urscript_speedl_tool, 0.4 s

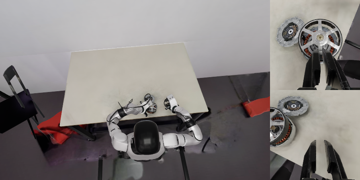R 231 1046 439, -35 69 63, 88 1 48, 16. L 83 1041 406, 56 75 36, 52 2 -85, 7. Camera 1114, -2 88 48, 100 2 0

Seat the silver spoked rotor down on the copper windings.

speedl(in_tool([0.000, 0.000, 0.000, 0.00, 0.00, 0.00]), a=5) # right
rq_move(207) # right
speedl(in_tool([-0.006, 0.000, 0.008, 0.00, 0.00, 0.00]), a=5) # left
rq_move(255) # left
